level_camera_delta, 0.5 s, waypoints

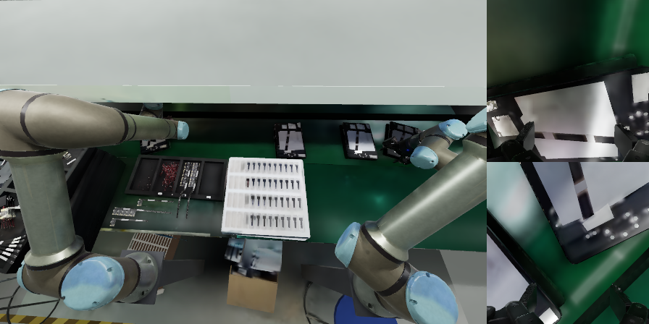R 712 873 472, -5 98 20, 62 19 -77, 82. L -528 865 636, -40 91 13, 0 14 -99, 87. Camera 907, -3 89 46, 100 3 0

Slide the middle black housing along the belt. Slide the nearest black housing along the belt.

R521505513485509499501 L393507493500478488499
